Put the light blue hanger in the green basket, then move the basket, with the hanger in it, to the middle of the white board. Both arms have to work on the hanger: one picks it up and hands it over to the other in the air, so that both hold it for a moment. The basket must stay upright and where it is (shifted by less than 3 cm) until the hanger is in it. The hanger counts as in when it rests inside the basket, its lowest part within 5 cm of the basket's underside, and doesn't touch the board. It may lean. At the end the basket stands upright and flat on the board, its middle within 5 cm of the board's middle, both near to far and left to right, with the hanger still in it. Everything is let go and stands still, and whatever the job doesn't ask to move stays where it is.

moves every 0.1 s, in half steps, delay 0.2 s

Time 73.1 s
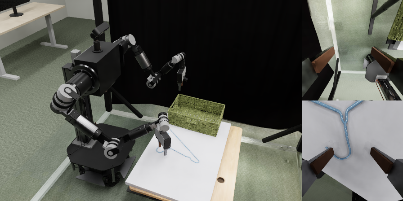C534 R521824573501600502546502411075e447785551 L563803738502600501468501405074e512790762 E500548

R505500509e506494506
hold
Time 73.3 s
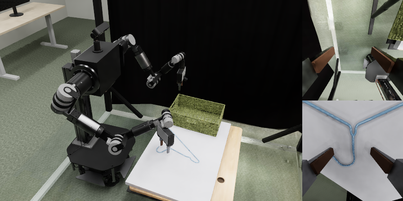C534 R523824577500600500552500414075e450783553 L563803739502600501468501405074e512790762 E500548

hold
hold
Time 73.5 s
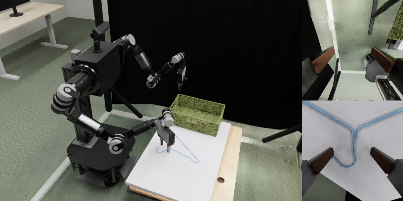C534 R523824577500600500552500415075e450782554 L563803739502600501468501405074e512790762 E500548

hold
R499502498500500500460
R499504498500500500460
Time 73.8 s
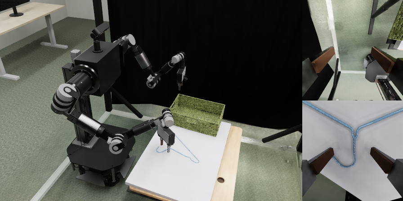C534 R523824577500600500552500415075e450782554 L563803739502600501468501405074e512790762 E500548

R499504498500500500473
R499504498501500502485
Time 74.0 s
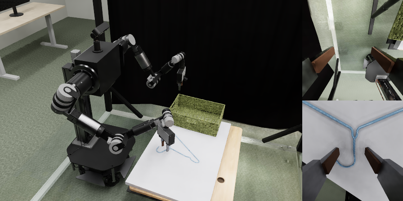C534 R524824577500600500552500415039e450782553 L563803739502600501468501405074e512790762 E500548

R499504498501500502494
R501504497
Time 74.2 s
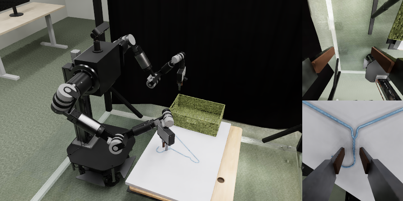C534 R523825576500600500552500415026e450782553 L563803739502600501468501405074e512790762 E500548

R499506496
R499504496
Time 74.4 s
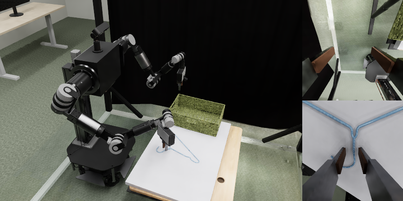C534 R524825576499600500552500415025e450782553 L563803739502600501468501405074e512790762 E500548

R499504498
R499504498e495506510
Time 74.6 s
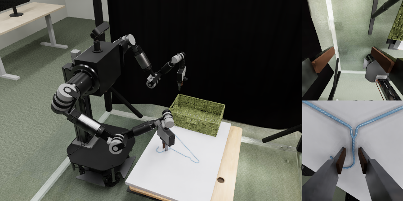C534 R523825576499600500552500414025e450783553 L563803739502600501468501405074e512790762 E500548

R499506498e494506513
R500506500
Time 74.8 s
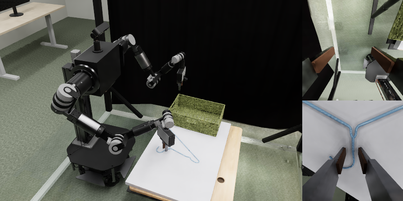C534 R523826575500600500552500415025e449783554 L563803739502600501468501405074e512790762 E500548

hold
R499502498
